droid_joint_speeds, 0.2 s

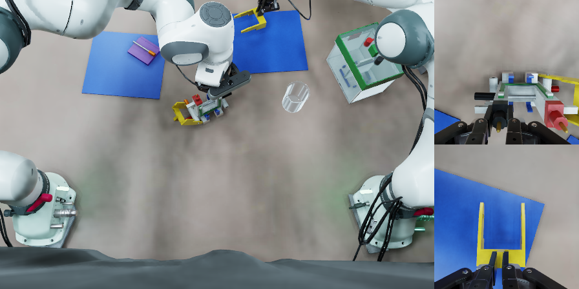R joints 14 50 18 -77 0 126 -89, 644 -152 76, -10 21 -97, 92 39 -1, 10. L joints -12 36 -52 -110 34 128 71, 317 -3 127, -3 -1 -100, -49 87 1, 21. Camera -172 1 1146, 29 0 -96, 1 -100 1

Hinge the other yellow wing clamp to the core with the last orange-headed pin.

[0.06, -0.20, -0.09, -0.38, 0.13, 0.39, 0.62, 1.00, -0.05, -0.02, 0.09, 0.03, -0.08, -0.01, -0.44, 1.00]
